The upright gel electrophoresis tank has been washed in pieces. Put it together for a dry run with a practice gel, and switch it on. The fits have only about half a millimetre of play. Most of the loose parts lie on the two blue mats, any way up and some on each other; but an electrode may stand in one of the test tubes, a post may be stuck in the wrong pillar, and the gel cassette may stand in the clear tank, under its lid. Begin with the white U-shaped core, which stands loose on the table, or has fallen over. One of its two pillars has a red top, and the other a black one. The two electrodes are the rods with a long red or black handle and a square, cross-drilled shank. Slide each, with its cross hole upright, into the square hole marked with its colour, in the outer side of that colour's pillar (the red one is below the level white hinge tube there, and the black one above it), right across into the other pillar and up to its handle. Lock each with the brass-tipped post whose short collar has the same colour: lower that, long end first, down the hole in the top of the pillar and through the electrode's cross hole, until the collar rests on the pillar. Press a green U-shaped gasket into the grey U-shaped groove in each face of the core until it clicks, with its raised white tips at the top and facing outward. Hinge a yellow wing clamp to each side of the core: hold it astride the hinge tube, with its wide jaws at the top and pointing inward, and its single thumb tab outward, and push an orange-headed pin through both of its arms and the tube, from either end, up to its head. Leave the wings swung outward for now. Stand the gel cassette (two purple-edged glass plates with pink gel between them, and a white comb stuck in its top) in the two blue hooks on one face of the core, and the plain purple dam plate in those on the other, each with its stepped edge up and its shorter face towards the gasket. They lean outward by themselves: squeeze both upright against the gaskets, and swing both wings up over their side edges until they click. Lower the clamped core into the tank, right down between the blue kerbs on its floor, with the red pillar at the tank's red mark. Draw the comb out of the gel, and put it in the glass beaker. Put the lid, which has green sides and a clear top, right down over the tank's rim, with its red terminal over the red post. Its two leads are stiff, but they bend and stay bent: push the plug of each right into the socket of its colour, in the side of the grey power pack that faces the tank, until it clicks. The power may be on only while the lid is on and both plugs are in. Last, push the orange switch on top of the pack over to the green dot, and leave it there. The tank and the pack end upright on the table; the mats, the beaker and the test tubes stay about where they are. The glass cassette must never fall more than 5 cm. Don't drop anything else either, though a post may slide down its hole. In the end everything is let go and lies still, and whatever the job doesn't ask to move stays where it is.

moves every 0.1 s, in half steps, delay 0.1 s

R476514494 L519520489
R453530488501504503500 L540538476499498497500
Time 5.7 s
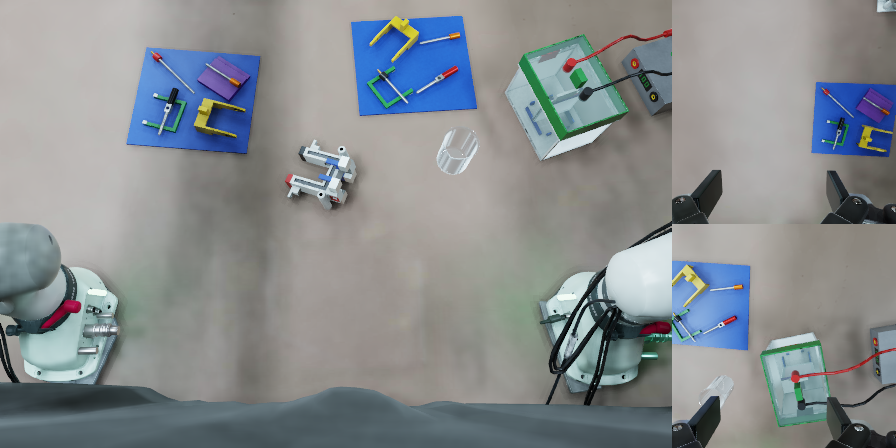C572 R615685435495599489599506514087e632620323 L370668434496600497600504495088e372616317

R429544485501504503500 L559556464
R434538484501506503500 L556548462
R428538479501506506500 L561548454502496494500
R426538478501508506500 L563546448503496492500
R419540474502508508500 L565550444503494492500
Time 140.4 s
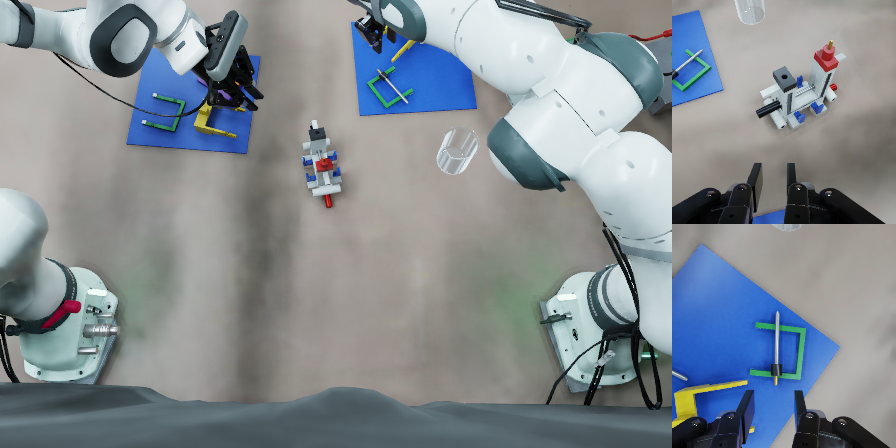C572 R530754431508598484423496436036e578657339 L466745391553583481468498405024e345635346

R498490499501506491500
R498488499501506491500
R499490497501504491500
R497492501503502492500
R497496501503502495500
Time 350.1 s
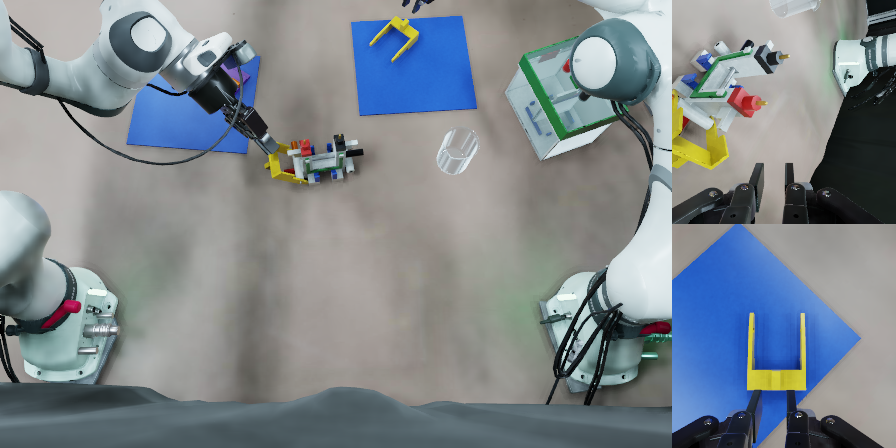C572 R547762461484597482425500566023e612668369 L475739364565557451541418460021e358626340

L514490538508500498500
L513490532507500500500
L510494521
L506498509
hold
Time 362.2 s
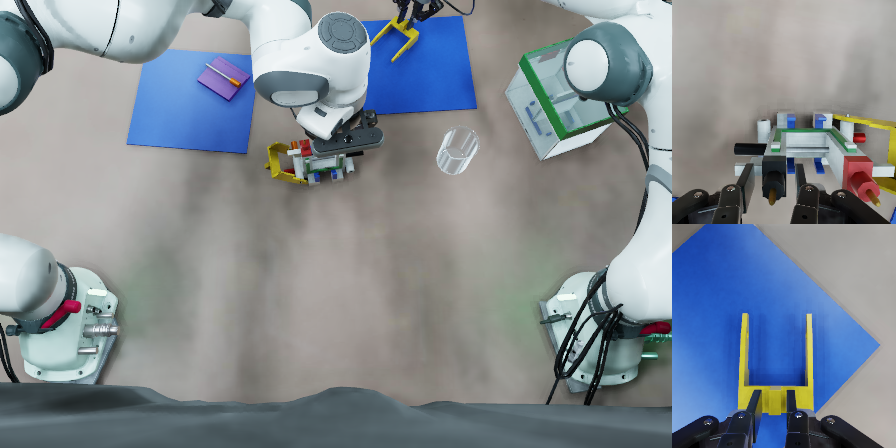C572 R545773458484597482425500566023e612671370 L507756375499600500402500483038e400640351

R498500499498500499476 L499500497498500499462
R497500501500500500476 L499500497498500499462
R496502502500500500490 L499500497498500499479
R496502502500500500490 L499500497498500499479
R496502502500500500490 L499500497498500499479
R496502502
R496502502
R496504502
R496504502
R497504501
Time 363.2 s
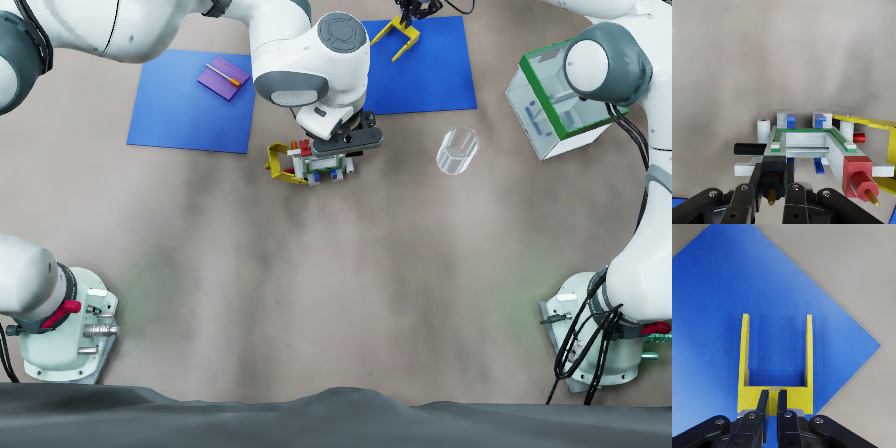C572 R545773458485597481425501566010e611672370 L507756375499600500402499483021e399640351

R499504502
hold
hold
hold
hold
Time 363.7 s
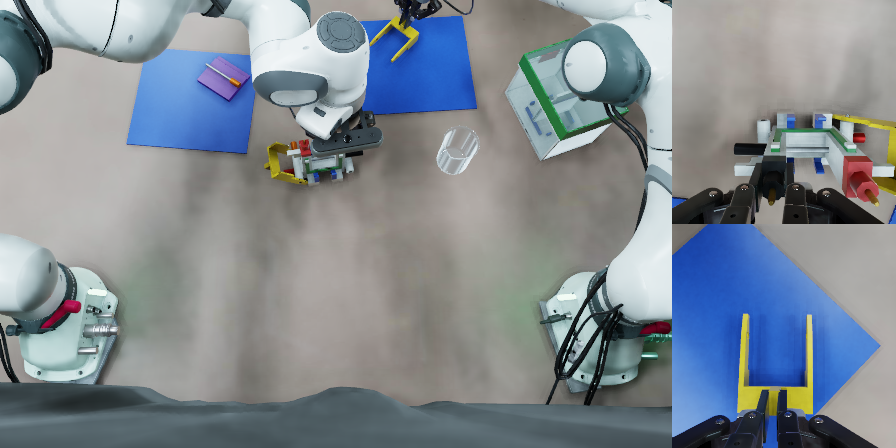C572 R545773458485597481425501566010e611672370 L506756375500600500402500483021e399640352

hold
R501480498 L501492498
R501458498500502500490 L501486498
R500456493500518500490 L499482502500490500490
R500456486500534500490 L498478506500480500490
R501468477500546500490 L497480512503468499490
R502480471499552502490 L496480517504460500490
R507486464498554503490 L494480520504454500490
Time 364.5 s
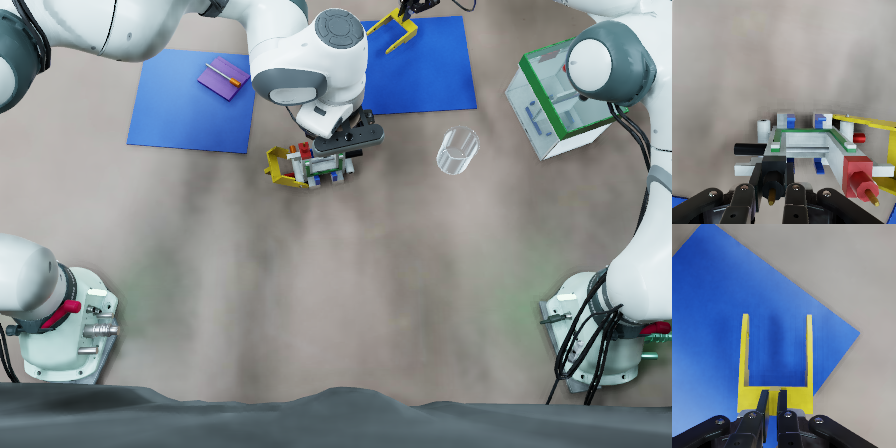C572 R543769460483597485436501577010e612669369 L506756374500600498403500475021e399640352

R514490464498556503490 L493480522506452502490
R517488463498556503490 L494480524506452502490
R518488461498558503490 L494480524506452502490
R518486461498558503490 L495480523506452502490
R517486463500558504490 L496482524505452503490
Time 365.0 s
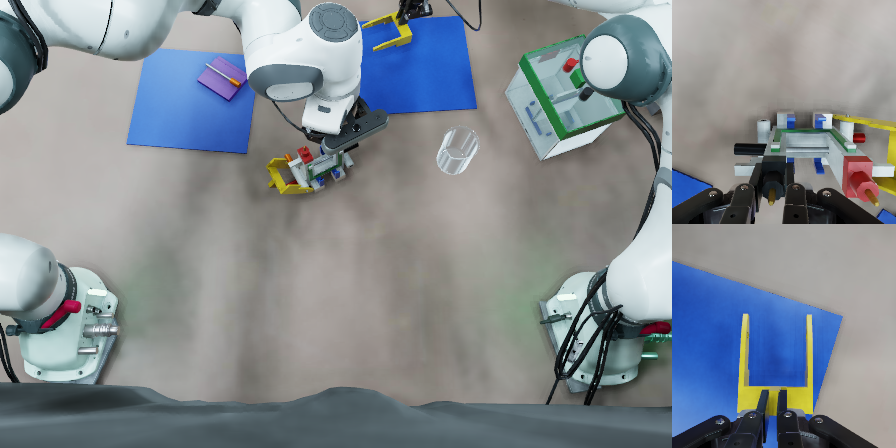C572 R542769457479597491465501594010e613661366 L505756376501600497413499450021e398639351

R517486463501558503490 L500488519507462504490
R517486463501558503490 L502494516508472503490
R517488463499558502490 L507498512508482503490
R518486464499558502490 L505502510506488502490
R520486465500558500490 L505502510506492502490
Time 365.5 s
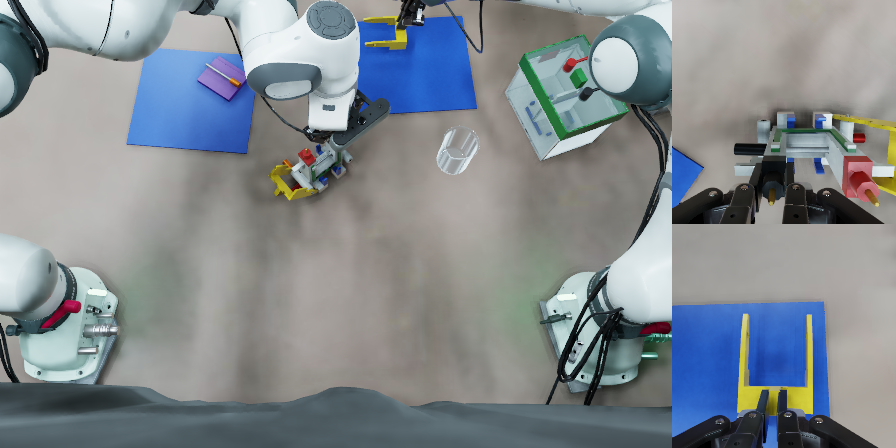C572 R542769454476597499500501600010e612653362 L504756378500600497423499436021e398638350

R521486468502558501490 L502502511506494502490
R521486468502560501490 L502502511506494502490
R522486466501560503490 L502502511504494500490
R523486468501560503490 L502502511504494500490
R523484468501558503490 L502502511504494500490
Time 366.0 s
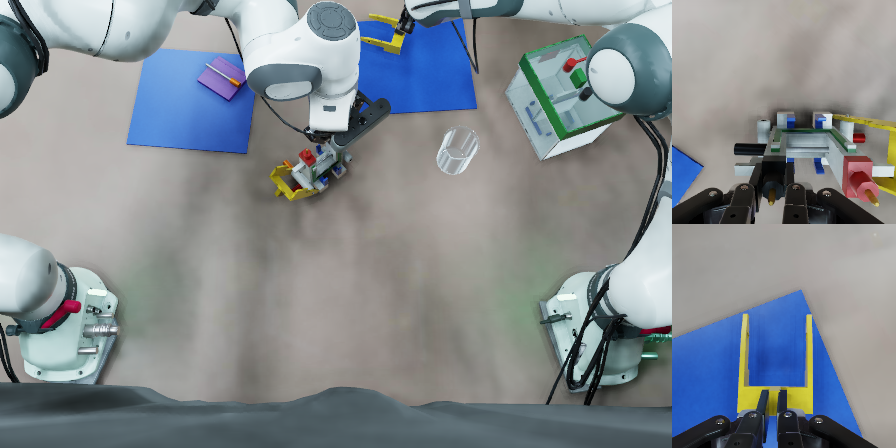C572 R541769451478597507534501594010e608649357 L504756378500600498424499435021e399638349

R524484470501558503490 L502502511503496502490
R524484470502560504490 L502502508
R524484470502560504490 L501502506
R524484470502560504490 L500502507
R525484469501560503490 L500502507
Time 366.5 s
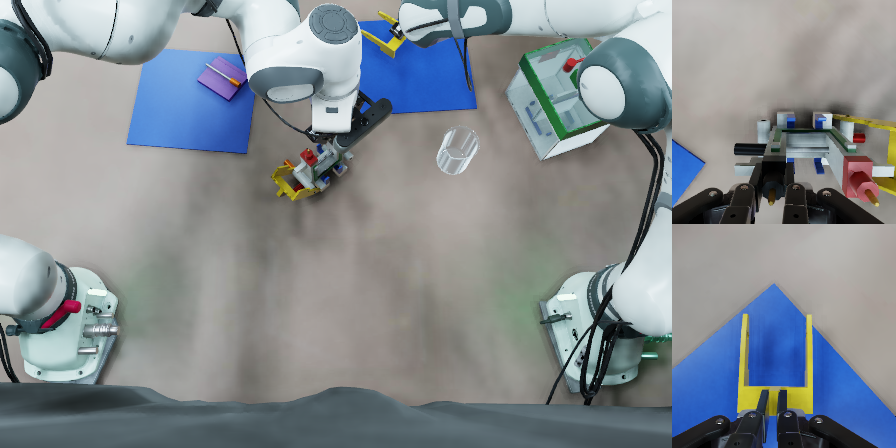C572 R541769448482597514564500577010e604645351 L504756378500600500426500433021e400637348

R526484471502560504490 L500500507
R526484471502560504490 L501500503
R526484474502560504490
R527484472502558504490 L502500497
R528484475502558504490 L502500497
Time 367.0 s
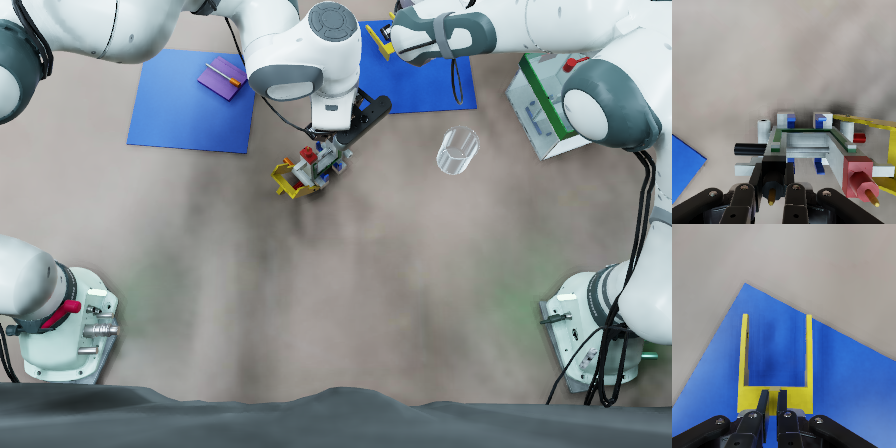C572 R540769445489597519587500550009e597644346 L504756380500600500426500433021e400637348

R528484475502558504490 L502500497
R528486475502560504490 L502500497
R528486475501560503490 L502500497
R531488475501558503490 L502500497
R531490475499558502490 L502500497
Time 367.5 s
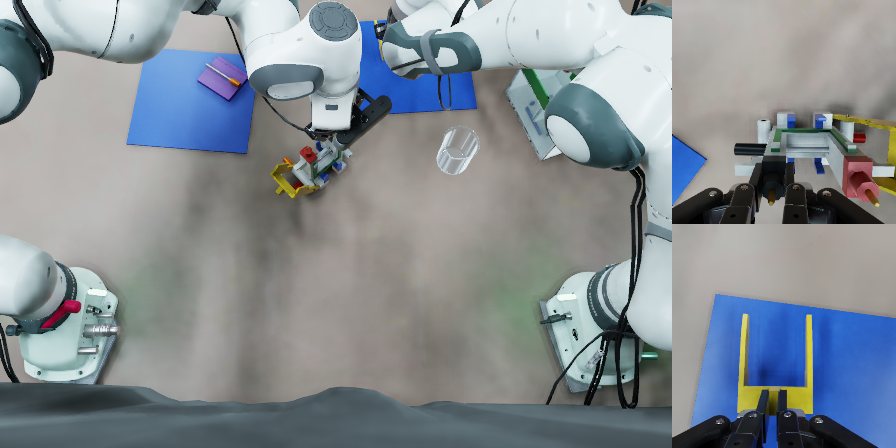C572 R539768442496597524599500517009e591643340 L504756380500600500426500433021e400638348

R531492477499558502490 L503500495
R530496479499558502490 L502500494
R529498481500560500490 L502500494
R527500484500560500490 L502502497
R525500487500560500490e483502479
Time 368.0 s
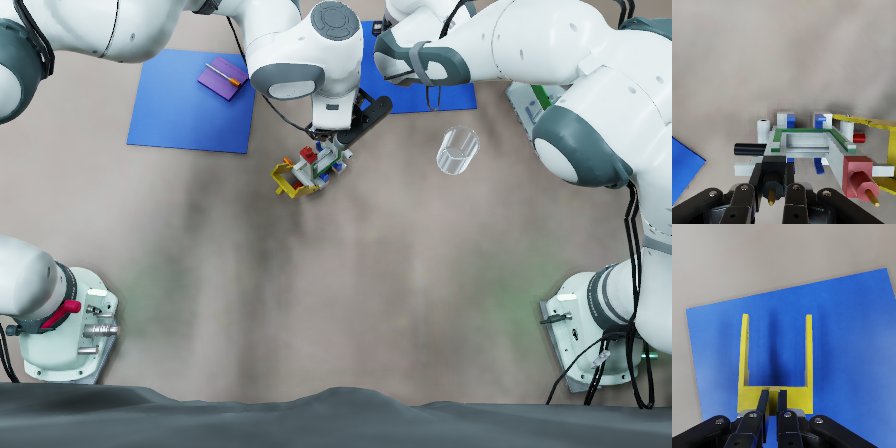C572 R540767438504597523598500482009e587643334 L504756379499600499425499433021e400638348

R521498490502558501490e484504485
R520498494502558501490
R524498496502558501490
R524498496500558500490
R522498495500558500490
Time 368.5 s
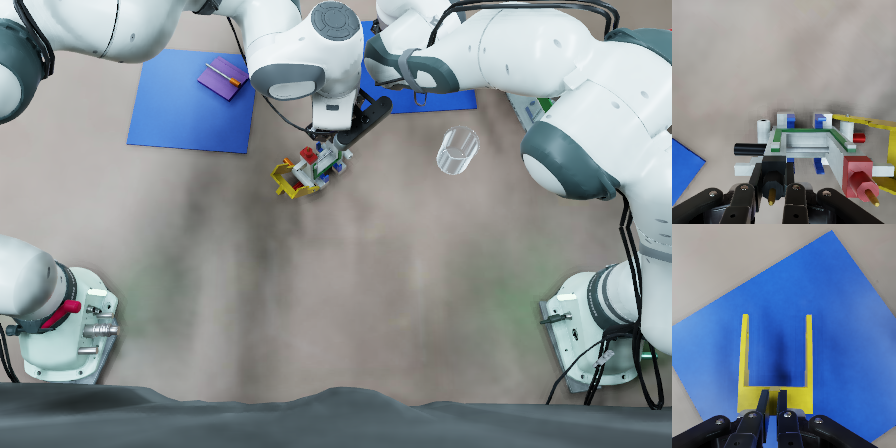C572 R540767435512597521586500449009e583644332 L504756379499600499425499433021e400638348

R519498493500558500490
R517508496502548501490
R514516497501538503490
R514520500499526502490
R517522504499518502490
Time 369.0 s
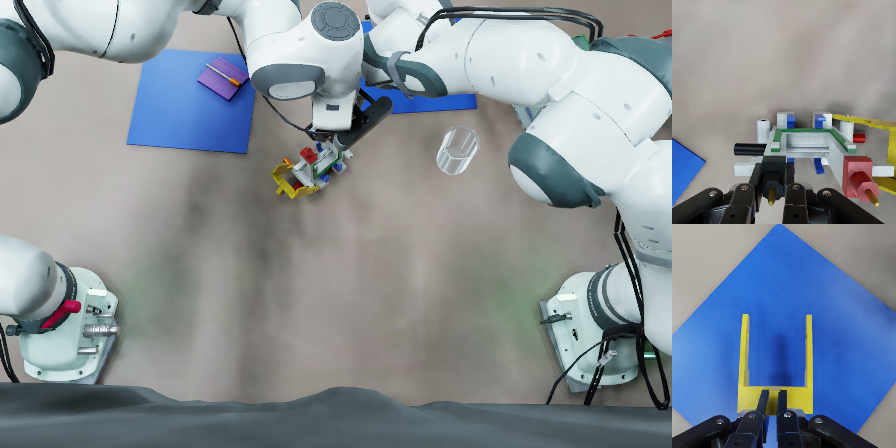C572 R541768433518597518569500427009e580647330 L504756379499600499425499434021e400638348

R517520506499512502490
R517518506498510503490
R517512504498508503490
R516510505500508504490
R516510505500508504490
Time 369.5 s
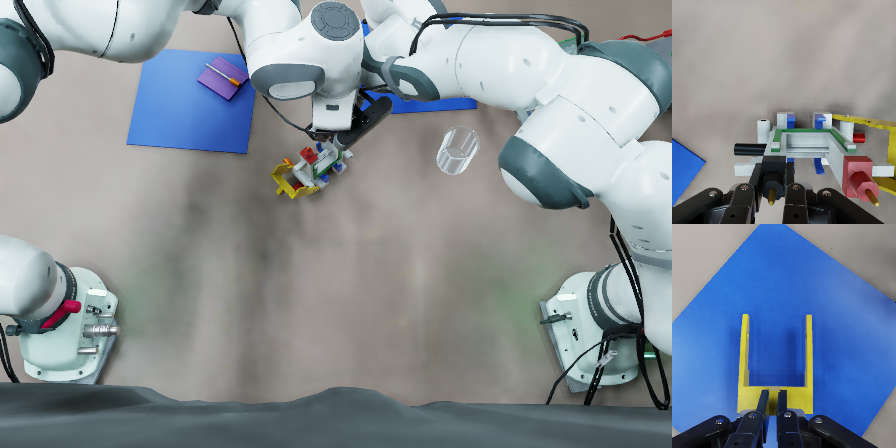C572 R541772433520596517566499425009e578650331 L504756379499600499425499434021e400638349

R516506505498508506490
R516504505498508506490
R515502507498508506490
R515500507500506504490
R515500507500506504490
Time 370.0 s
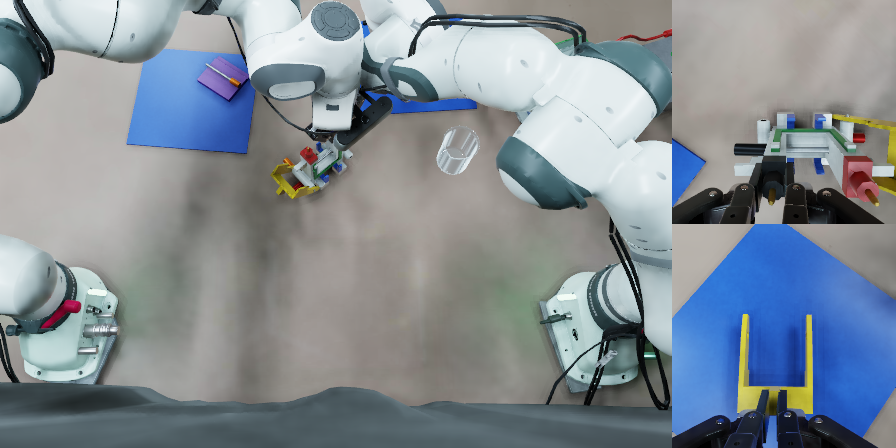C572 R541773433520597516566499425009e578650331 L504756379499600499425499434021e400638349

R516500505500506504490
R516500505500506504490
R512500503
R507502500
R505502496
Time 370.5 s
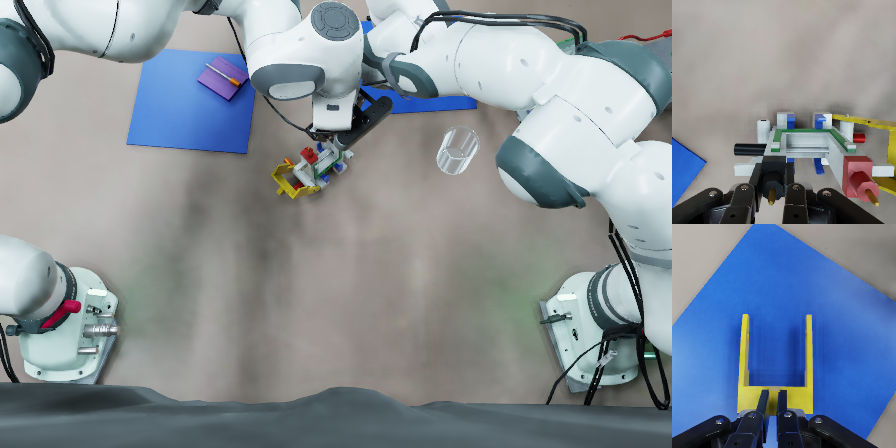C572 R543773434519597516563500422009e578650331 L505756379499600499425499433021e400638349

R502502494
R500502496
hold
R499498494
R499498494
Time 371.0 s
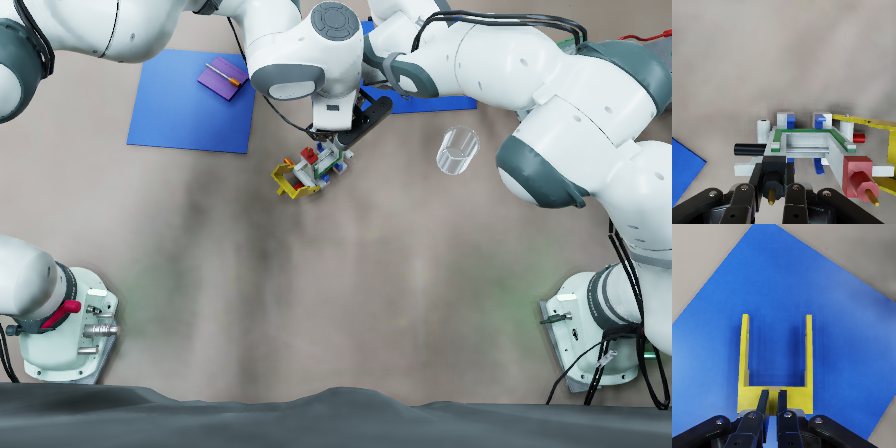C572 R543773434519597516563500423009e578650331 L505756379500600499425499433021e400638349

R499498494
R500498496
R500498496
R500498496
R500498496500500500517 L498500499500500500517
R500498496500500500517 L498500499500500500517
R501498498500500500517 L498500499500500500517
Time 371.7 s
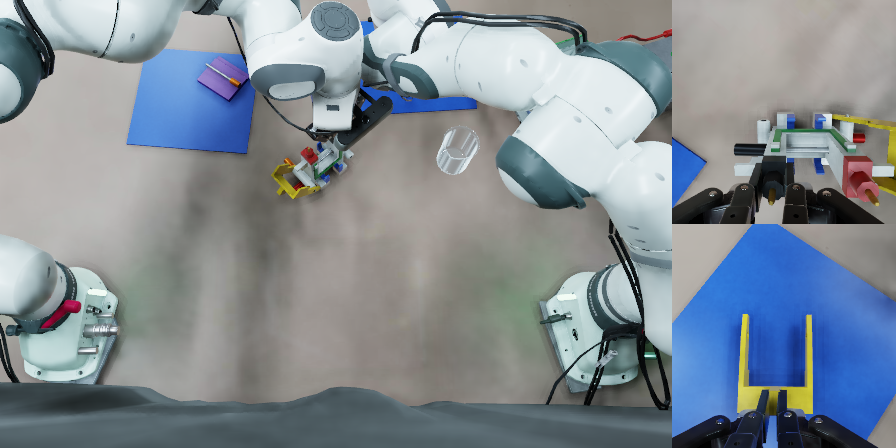C572 R543773434519597516564500423013e578650331 L505756379500600499425499433024e400638349

R500498500500500500509 L497500501502500501511
R501496503 L493496503
R500496504 L493492503
R500496504 L492492502
R501498503 L492492502
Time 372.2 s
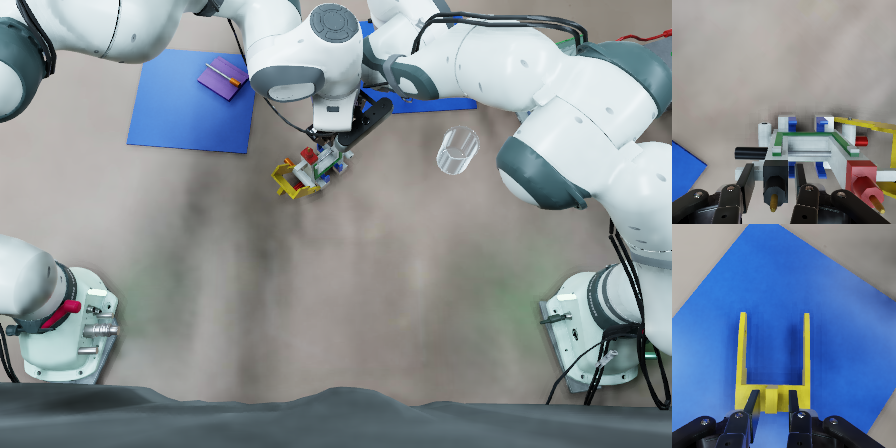C572 R543773433519597516564500423026e578650331 L505757379501600499425500433038e400639349

L492492502
L492492502
L492492502
L494494501
L497494501
L500496500
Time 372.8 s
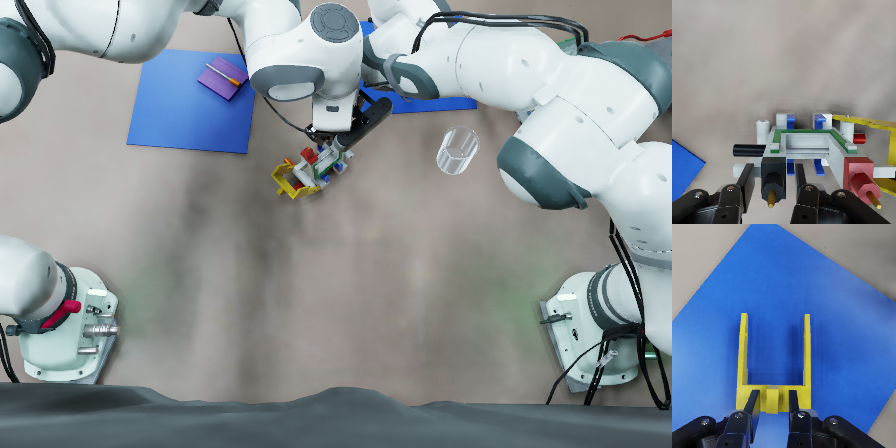C572 R543773433519597516564500423026e578650331 L504757379500600499425499433038e400638349

L500498500
hold
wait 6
L501468498
L501468498
L501470498
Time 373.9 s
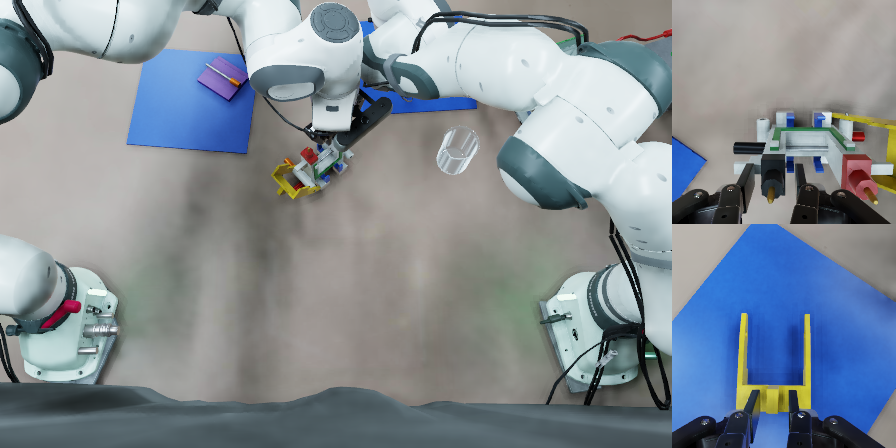C572 R543773433519597516564500423026e578650331 L504756379499600501425500434038e400637348

L499478497
L500488496
L500496493494498498500
L500498493494498498500
L501498491494498498500
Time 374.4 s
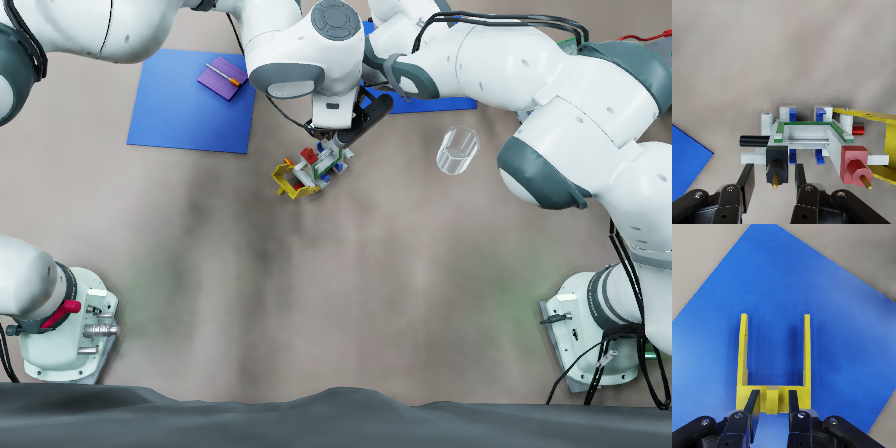C572 R543773433519597516563500423026e578650331 L504752380499600503425501434038e400636346

L500498493494500498500
L500498496
hold
hold
hold
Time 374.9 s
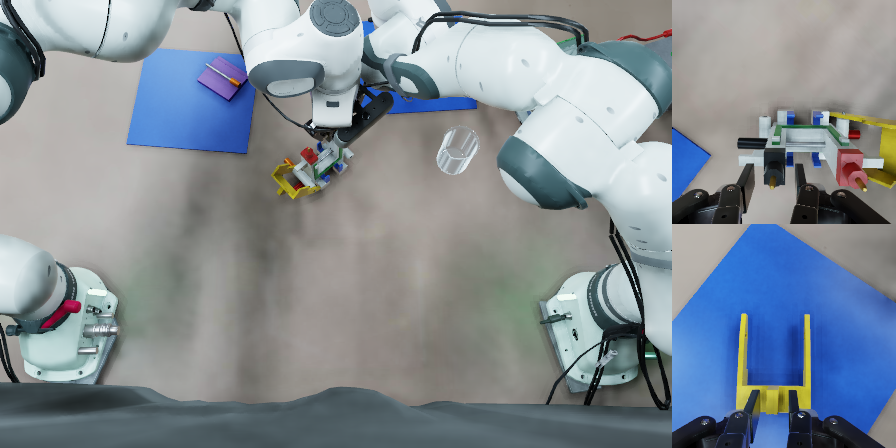C572 R543773433519597516563500423026e578650331 L504752379499600500426500433038e399636347

hold
hold
hold
hold
hold
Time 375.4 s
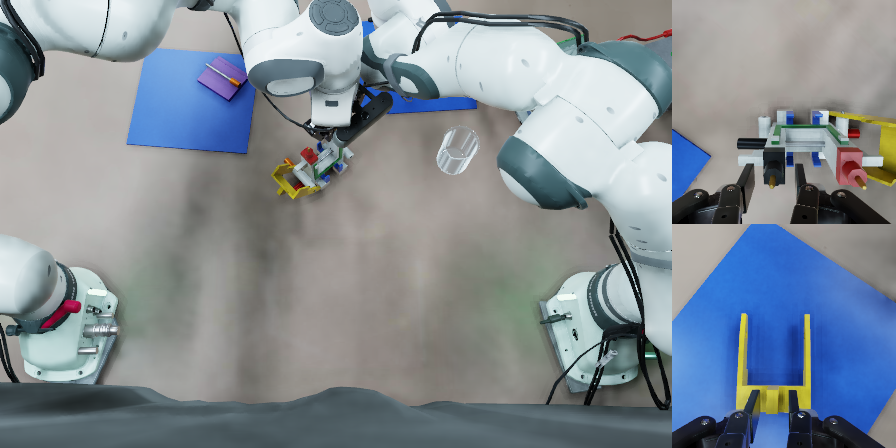C572 R543773433519597516564500423026e579650332 L504752379500600500425500434038e399636347

hold
Re520490520
Re543482540
R499498502e564474556
R495488504500504504500e579470563
R497480505500504504500
R497482501
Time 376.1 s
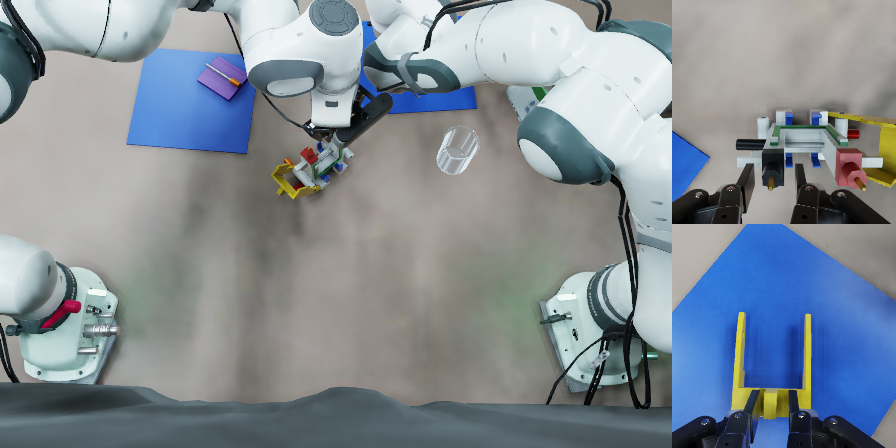C572 R543775434519597516564500423026e585648338 L504752379499600500425499434038e399636347

R499492494
R496504488
R497512486
R500510493
R504508500
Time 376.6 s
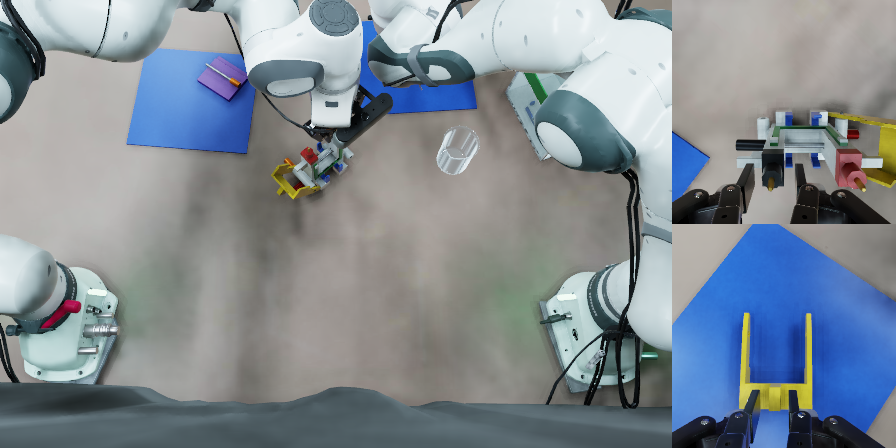C572 R542772433518597515564500423026e589646340 L504752379499600500425499434038e399636347

R507506504
R506504506
R506504506
R503502507
R503500507
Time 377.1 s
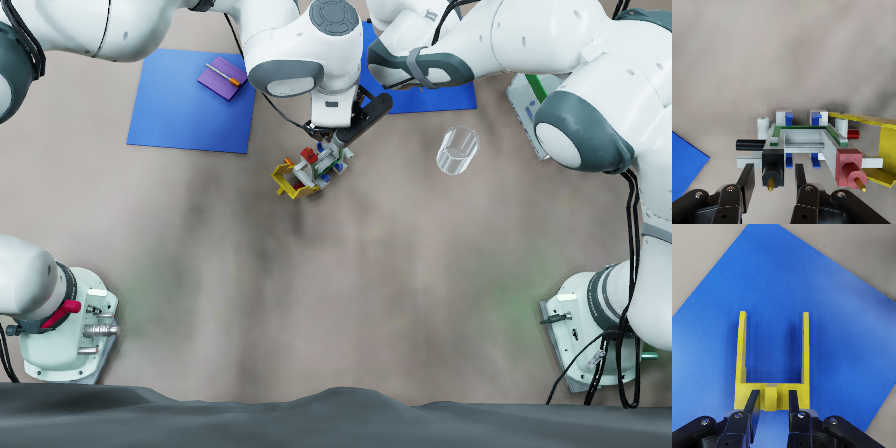C572 R543773433519597515564499423026e589646340 L504752379499600500425499434038e399636347

R501498506
R500498504
R498498503
R496498502
R496498502
R496498502
R496498502
R496500502
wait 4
L481490521
L463478543
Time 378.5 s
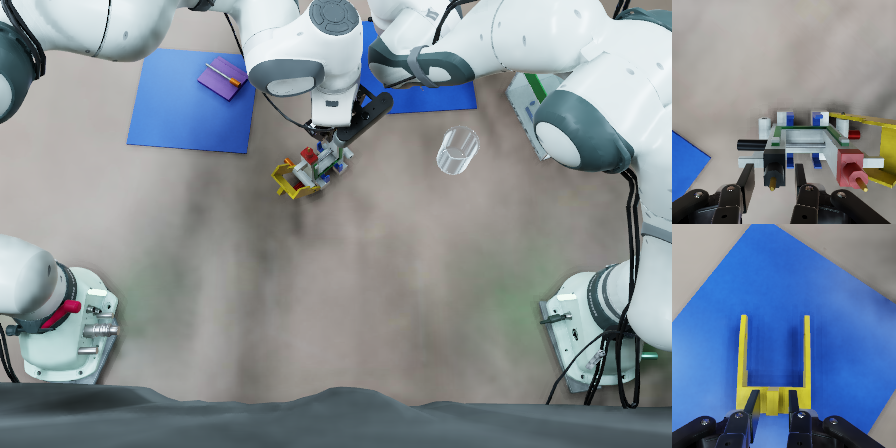C572 R543773433519597516563500423026e589646341 L504752379500600500425500434038e399636347

L458474547
L445466555
L437460557
L441462543
L440466537503486507500
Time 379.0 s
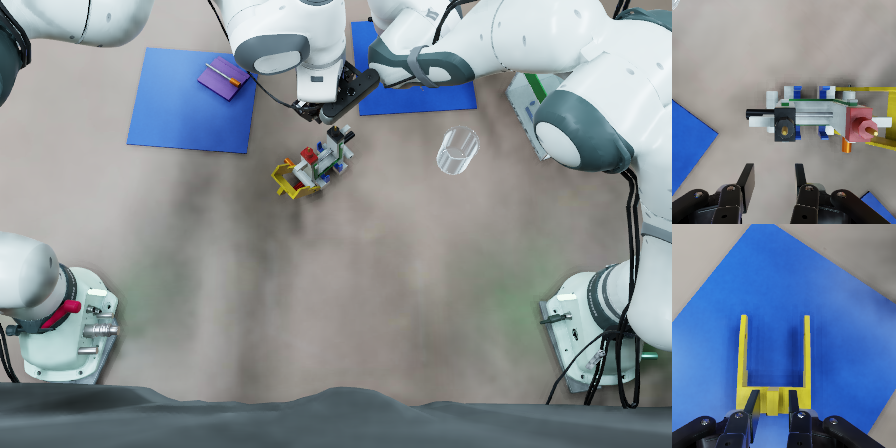C572 R543773433519597516563500423026e589646341 L499749389502600499425501433038e394635349

L441476529503472509500
L446486517503458509500
L449494512504448512500
L451500509504444512500
L452504507506442513500
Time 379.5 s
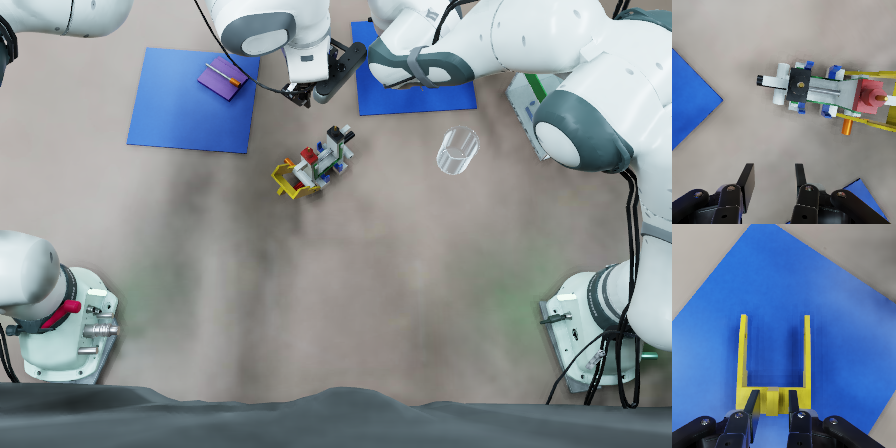C572 R543773433519597516563500423026e589646341 L493747396501600498440499420038e391634348

L452506507507442512500
L453504506507442512500
L453502506507442512500
L455500507510442511500
L457500508510442511500
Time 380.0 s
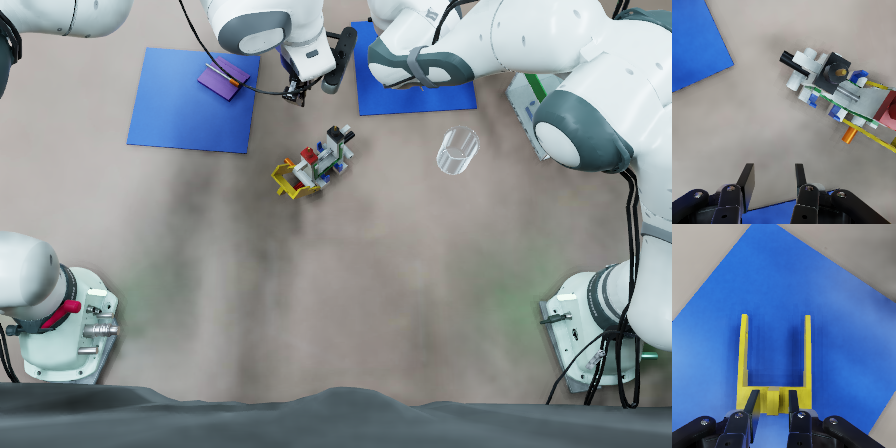C572 R543773434519597516564500423026e589646341 L488750399498600498470497405038e392634348

L457500508511442509500
L457500508511442509500
L457498508511440509500
L459498509512440508500
L459498509512442508500
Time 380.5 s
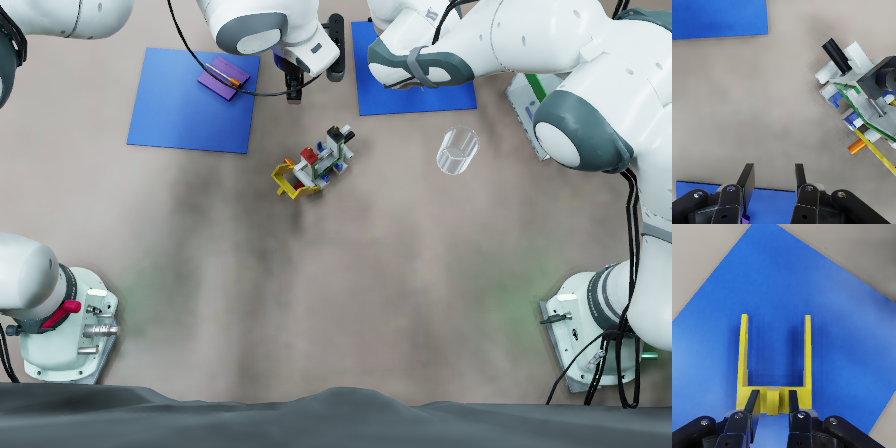C572 R543773434519597516564500423026e589646341 L483753401494600499505499400038e393633347

L459498509512442508500
L460498507511442505500
L461498508511442505500
L460498507513442506500
L459498509513442506500
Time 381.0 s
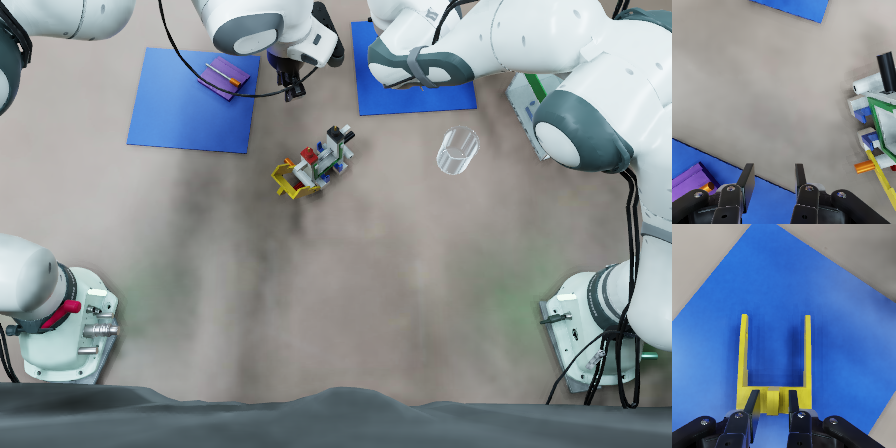C572 R543773434519597516564500423026e589646341 L479755404492600500539503408038e394633346

L461498508513442506500
L461498508514442504500
L461496508514442504500
L460496507516442505500
L460496507516442505500
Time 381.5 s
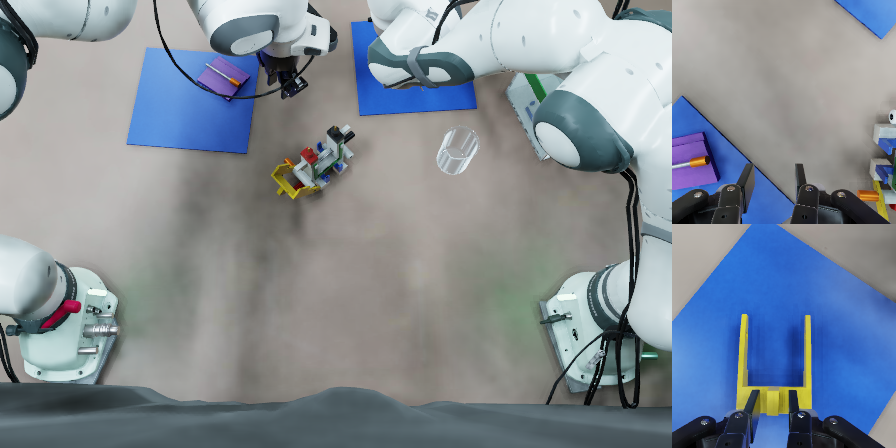C572 R543773434519597516564500423026e589646341 L475758407490599501569508428038e395633346

L460496507516442505500
L460494510517442504500
L459494512517442504500
L459494512517444504500
L457494511517444504500
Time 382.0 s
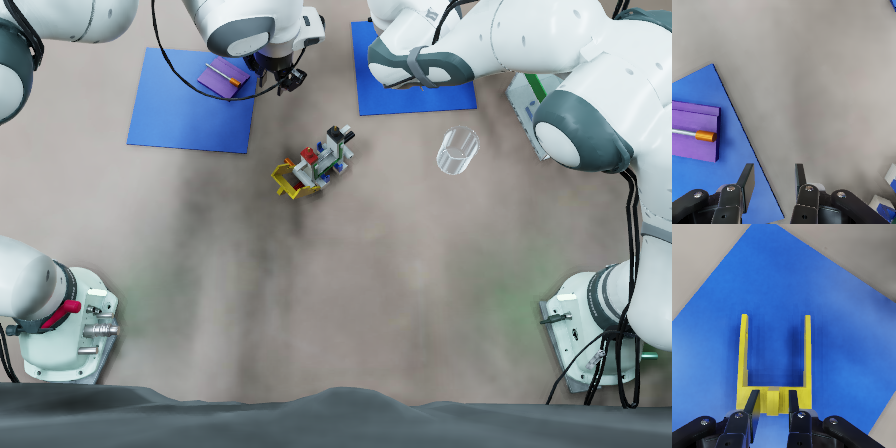C572 R543773434519597516564500423026e589646341 L471760410488599503589512457038e396634345

L459494509517444504500
L460494510518444505500
L460494510519444503500
L460494510519444503500
L459494512519444503500
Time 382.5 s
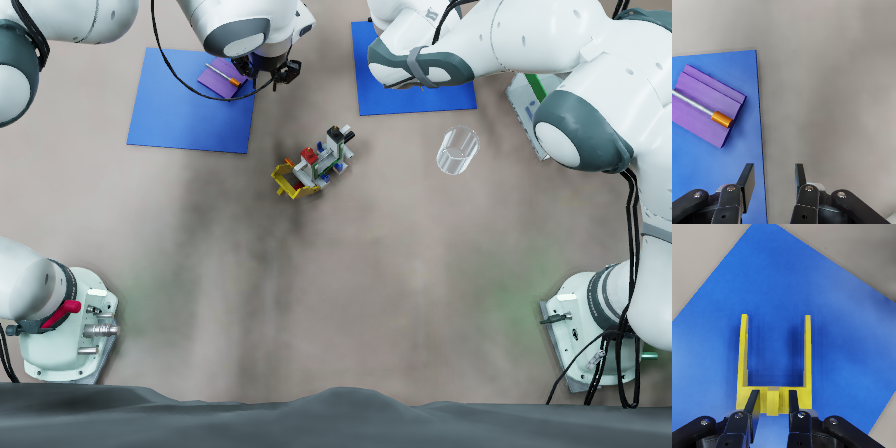C572 R543773434519597516564500423026e589646341 L467763412486599504599514491038e397634345

L456494512519444503500
L458492513521446504500
L458492513522446502500
L460492514522446502500
L457494515522446502500
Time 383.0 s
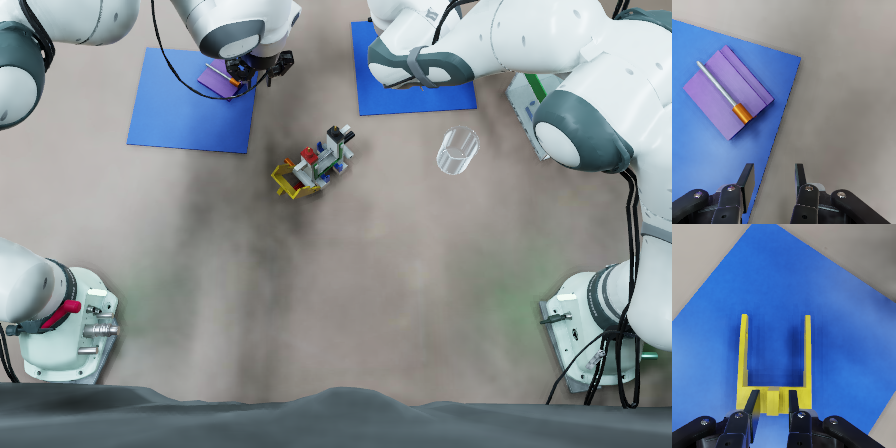C572 R543773434519597516564500423026e589646341 L463765415485599506596513526038e398634345

L457492515522446502500
L456492517524446504500
L459492516524448504500
L460492514522452502500
L462492514522456502500
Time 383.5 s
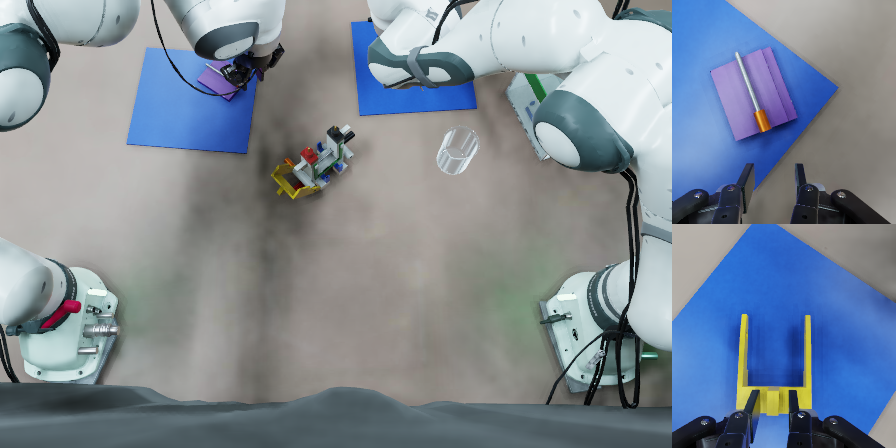C572 R543773434519597516564500423026e589646341 L458768417483598508581509558038e399634345

L465492513519462503500
L466490512519464503500
L468490513519466503500
L468492513521466501500
L473490509515476503500
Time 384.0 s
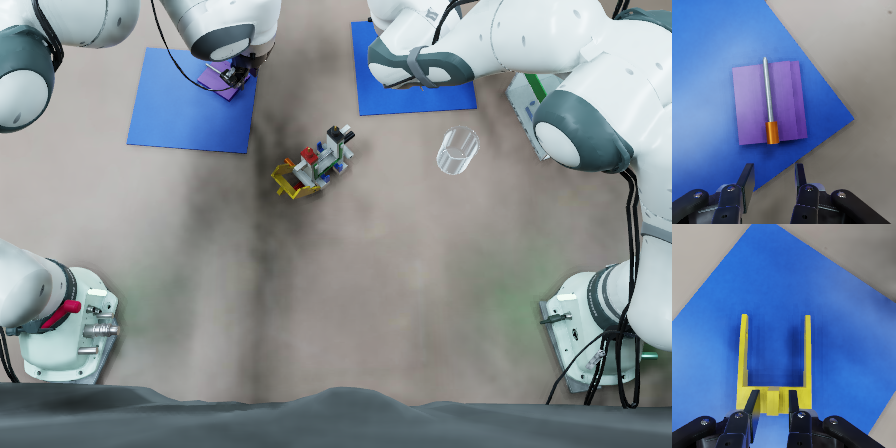C572 R543773434519597516564500423026e589646341 L455769419481598510564504577038e399634345

L477488506512486503500
L481486504511494505500
L483486504509496504500
L483486504509498504500
L483486504509498504500
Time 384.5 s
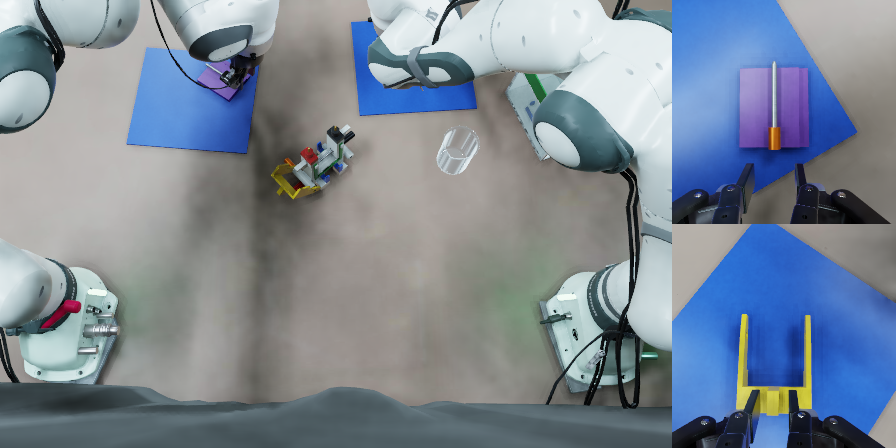C572 R543773434519597516564500423026e589646341 L454769420481598511558502582038e400634344

L483486501508498503500
L488486497505500503500
L491486496
L495490497
L497496498
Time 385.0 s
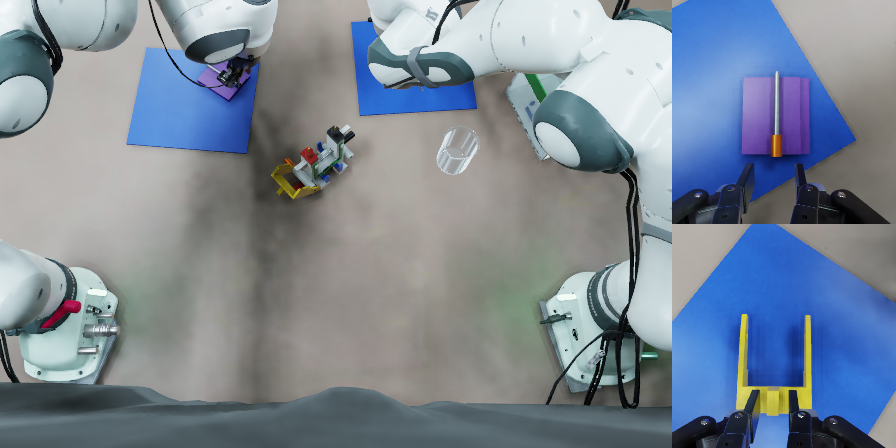C572 R543773434519597516564500423026e589646341 L452768420479597515557500582038e400633343

hold
L499506502
L501506503
L502504504
L503504502
L503504502
L503504502
L503504502
L503504502
R495486497505500496500 L503504502
R491472492509500489500 L503504502
R488470490520500477500 L502502504
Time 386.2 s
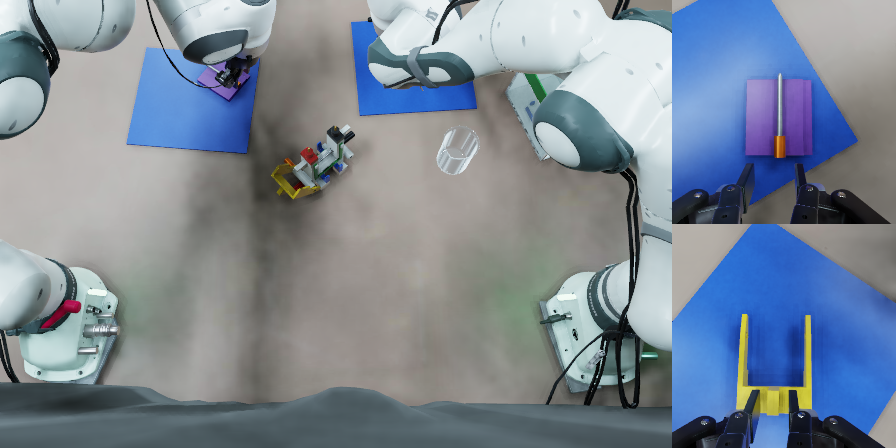C572 R543773433519597516564500423026e588646340 L452767420479597515557500582038e399632342

R488472490529502466500 L504502505
R486478489536502459500 L504500505
R485486490540502457500 L502500504
R487492499540502457500
R487494506542502458500
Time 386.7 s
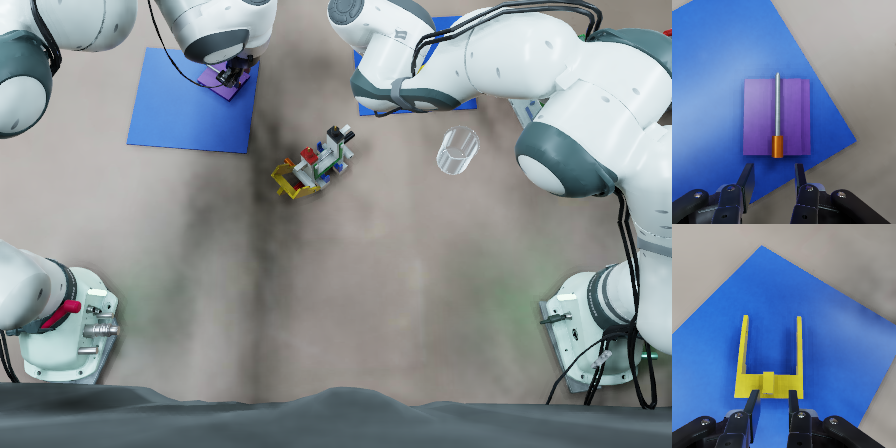C572 R540769429538588529564498423026e581648333 L452768420479597515557500582038e400633342

R488494511543502456500
R487490513543500456500
R489490517534500470500
R490490520524498482500
R498486522517500492500
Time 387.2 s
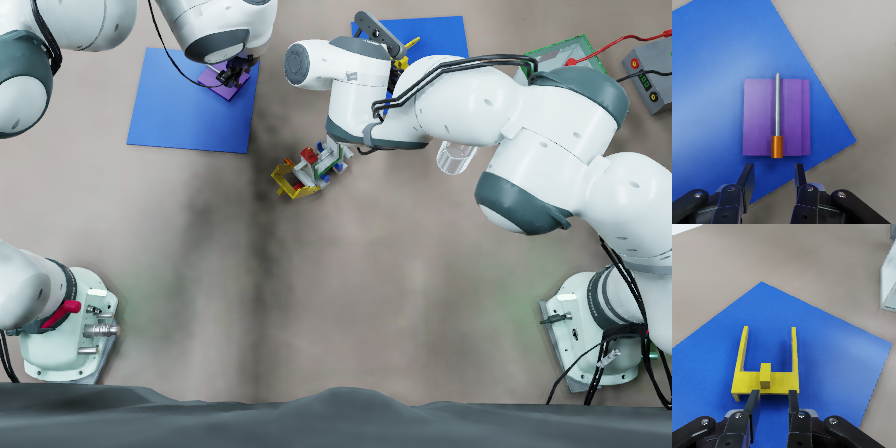C572 R538770427557570543563497422026e570658326 L452768420479597515557500582038e400633342

R504480524513500494500
R506478520511500498500
R503480514511500498500
R500488507508500498500
R500494500
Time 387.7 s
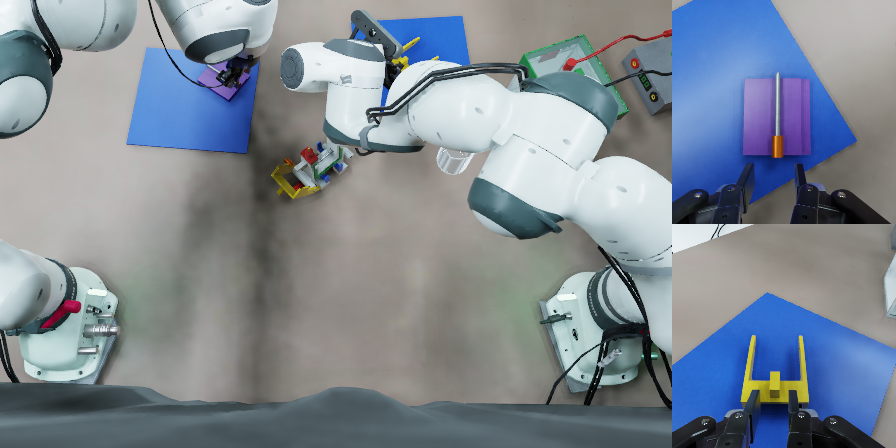C572 R538769430559566546562499422026e569660326 L452768420479597515557500582038e400633342

R499498497
hold
R504502498
R504504500
R504504500
